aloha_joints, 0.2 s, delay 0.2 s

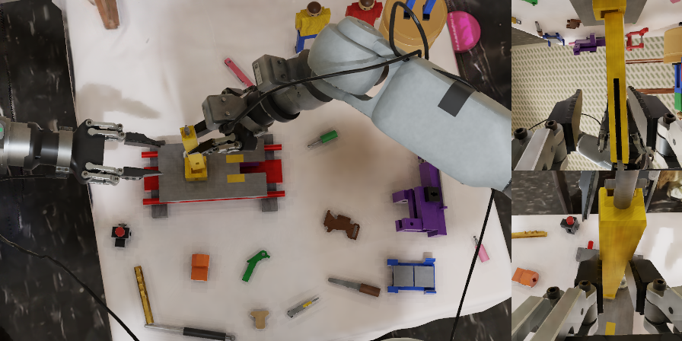R joints -25 56 -25 84 13 -23 -56, 452 39 179, 2 70 -71, 100 -3 0, 20. L joints 7 -61 64 -32 112 38 -87, 450 96 162, -27 -92 -28, 96 -27 -3, 38. Camera 107 33 1359, 23 -6 -97, -25 -97 0
[0.125, -1.060, 1.115, -0.565, 1.959, 0.666, -1.527, 0.38, -0.437, 0.981, -0.434, 1.464, 0.234, -0.393, -0.976, 0.20]

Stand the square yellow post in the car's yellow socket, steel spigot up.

[0.125, -1.060, 1.115, -0.565, 1.959, 0.666, -1.527, 0.38, -0.568, 0.946, -0.362, 1.611, 0.268, -0.505, -0.793, 0.00]
